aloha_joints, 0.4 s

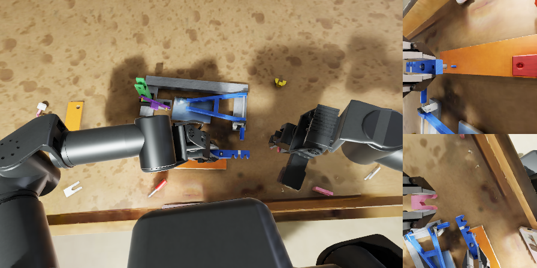R joints 59 -96 -44 -140 16 -3 69, 300 -247 174, 12 9 -99, 49 86 14, 27. L joints -71 28 -90 -116 -127 -58 20, 320 -63 87, -7 -49 -87, 99 -14 0, 26. Camera 146 -2 848, 30 -4 -95, -11 -99 0
[-1.238, 0.486, -1.578, -2.025, -2.225, -1.006, 0.341, 0.24, 1.036, -1.675, -0.771, -2.439, 0.274, -0.045, 1.204, 0.26]

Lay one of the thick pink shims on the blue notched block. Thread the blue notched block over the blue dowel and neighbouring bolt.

[-1.225, 0.485, -1.594, -2.012, -2.243, -0.987, 0.341, 0.10, 1.036, -1.675, -0.771, -2.439, 0.274, -0.045, 1.204, 0.12]
